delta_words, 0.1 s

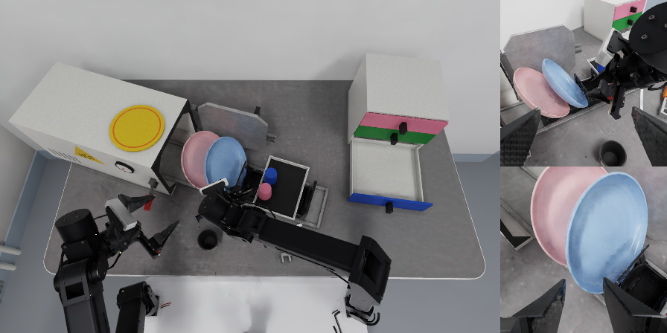R -87 814 297, -29 67 68, 90 -5 43, 34. L -209 689 205, 65 41 64, 70 0 -72, 85. Camera 982, 0 91 42, 100 0 0

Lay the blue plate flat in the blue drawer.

R left 10 down 2 tipright 1 open 1 L right 0 open 1
